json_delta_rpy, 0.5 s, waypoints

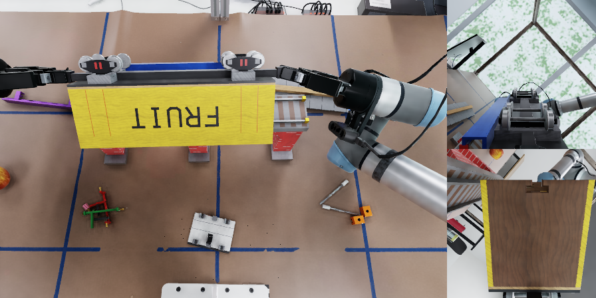R 510 -140 344, 17 97 17, -67 -1 74, 21. L 504 276 345, 2 -100 0, -67 -1 74, 21. Camera 188 -17 806, 35 -1 -94, -1 -100 1

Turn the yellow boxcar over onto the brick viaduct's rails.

{"right": {"position": {"x": -1.4, "y": 14.4, "z": -28.3}, "rotation": {"roll": -1.0, "pitch": 45.4, "yaw": -0.7}, "grip": 0.00}, "left": {"position": {"x": -0.9, "y": 14.4, "z": -28.7}, "rotation": {"roll": -1.1, "pitch": 45.3, "yaw": -0.5}, "grip": 0.00}}
